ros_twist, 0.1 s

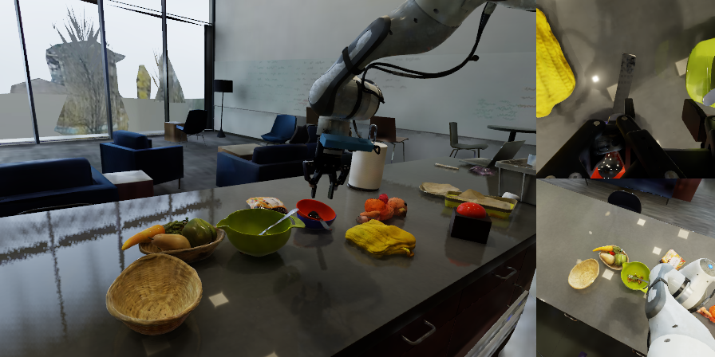R 559 -63 159, -4 12 -99, 45 89 9, 49. Camera -24 608 446, 75 -60 -27, -61 -79 5

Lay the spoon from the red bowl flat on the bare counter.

twist: {linear: {x: 0.039, y: -0.078, z: -0.067}, angular: {x: -0.04, y: 0.16, z: -0.26}}
gripper: {position: 0.046}
